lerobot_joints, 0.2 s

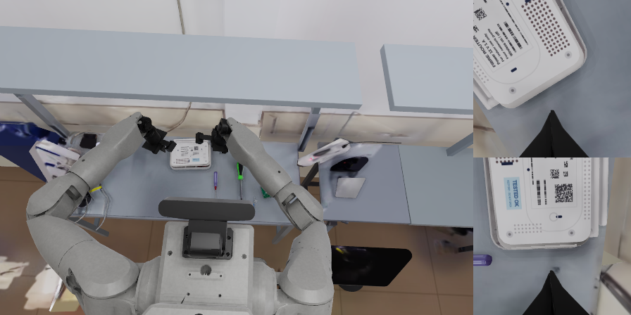R joints -37 -16 51 77 34 -36 79, 590 52 77, -1 28 -96, 100 8 1, 0. L joints 45 51 -64 -81 -10 -2 75, 567 283 72, -12 -24 -96, -91 42 1, 0. Camera 13 -48 1372, 38 0 -92, 5 -100 2
{"right_j1.pos": -36.6, "right_j2.pos": -15.9, "right_j3.pos": 51.1, "right_j4.pos": 76.6, "right_j5.pos": 34.5, "right_j6.pos": -35.9, "right_j7.pos": 78.9, "right_grip.pos": 0, "left_j1.pos": 44.8, "left_j2.pos": 50.9, "left_j3.pos": -64.5, "left_j4.pos": -81.1, "left_j5.pos": -10.0, "left_j6.pos": -2.3, "left_j7.pos": 75.0, "left_grip.pos": 0}

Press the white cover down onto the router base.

{"right_j1.pos": -36.0, "right_j2.pos": -15.6, "right_j3.pos": 51.3, "right_j4.pos": 75.4, "right_j5.pos": 34.3, "right_j6.pos": -34.8, "right_j7.pos": 77.8, "right_grip.pos": 0, "left_j1.pos": 44.3, "left_j2.pos": 50.3, "left_j3.pos": -64.8, "left_j4.pos": -80.1, "left_j5.pos": -10.4, "left_j6.pos": -3.3, "left_j7.pos": 73.8, "left_grip.pos": 0}
